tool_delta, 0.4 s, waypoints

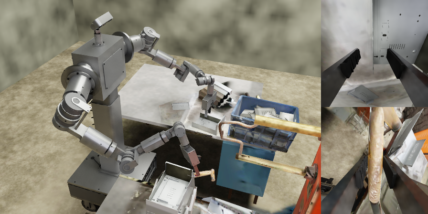R 209 1288 1217, 37 87 -33, 21 -43 -88, 28. L 360 1344 1875, -1 100 0, -53 0 -85, 51. Camera 1404, 0 56 83, 100 0 0

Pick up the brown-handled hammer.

R486326386518531437472 L500500500500500500501
